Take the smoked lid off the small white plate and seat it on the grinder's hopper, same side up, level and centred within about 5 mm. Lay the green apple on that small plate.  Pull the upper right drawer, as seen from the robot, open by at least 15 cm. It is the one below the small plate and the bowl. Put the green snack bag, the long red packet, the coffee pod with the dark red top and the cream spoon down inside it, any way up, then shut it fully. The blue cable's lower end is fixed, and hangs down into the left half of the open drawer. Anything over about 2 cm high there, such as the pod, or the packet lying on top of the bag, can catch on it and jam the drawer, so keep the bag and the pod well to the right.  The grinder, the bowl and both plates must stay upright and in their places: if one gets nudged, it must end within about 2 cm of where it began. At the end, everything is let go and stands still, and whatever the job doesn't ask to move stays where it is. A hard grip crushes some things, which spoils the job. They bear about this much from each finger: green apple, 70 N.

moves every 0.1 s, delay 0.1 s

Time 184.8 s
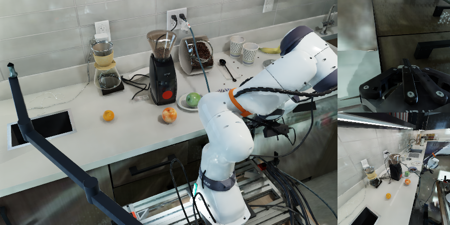C539 R598765540466587537410483459000e607616455

R495500504
R495500504
R495500504
R495500504
R495500504
R495500504
R495500504
R498495497
R502490490
R506478476
R511466463500497499500
R507445453499495495534
R499428444496491490534
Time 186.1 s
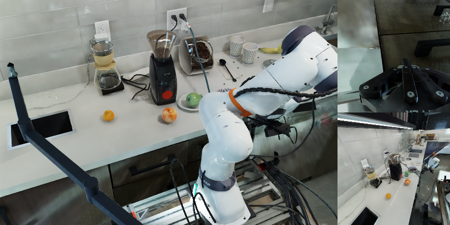C539 R601760539468586539410485459003e605611451

R489419441494489487540
R483417438492488485540
R483428438491489486540
R486443437490491487540
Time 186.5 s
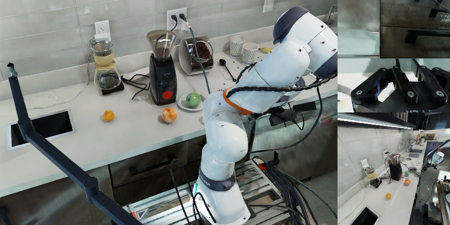C539 R598736534474589538413496451038e591593443

R493464441490493489540
R497480446490495491540
R501494454491496494532
R502501461492497497523
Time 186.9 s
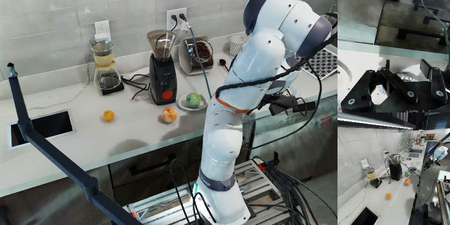C539 R595724527481592534415502447073e572580439

R503505467494498499515
R503506471495499500506
R503506473495499500500
R502506474495499500500
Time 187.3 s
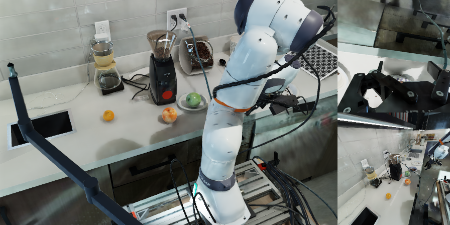C539 R595724525481593532416501446088e568579439

R502505478496499500500
R502503485
R501501493
hold
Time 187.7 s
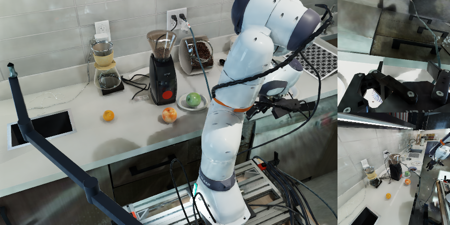C539 R596726519481594528416499445088e566578439

hold
R499499502
R499500502
hold
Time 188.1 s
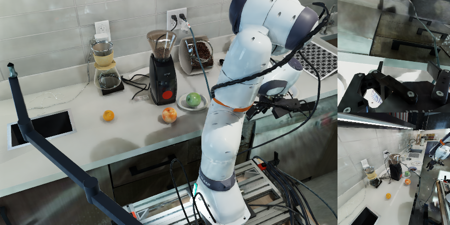C539 R596725519481594528417500445088e565578439

hold
hold
hold
hold
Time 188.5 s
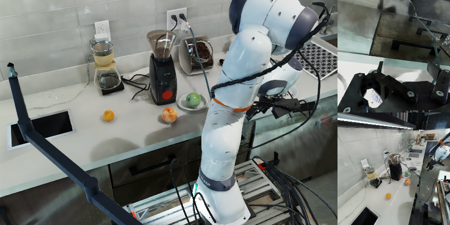C539 R596725519481594528416500445088e565578439

hold
hold
hold
hold
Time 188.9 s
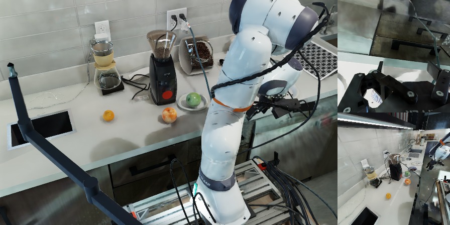C539 R596725519481594528416500445088e565578439

hold
hold
hold
hold
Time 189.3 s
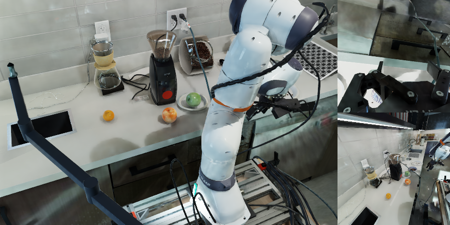C539 R596726519481594528416500445088e565578439

done
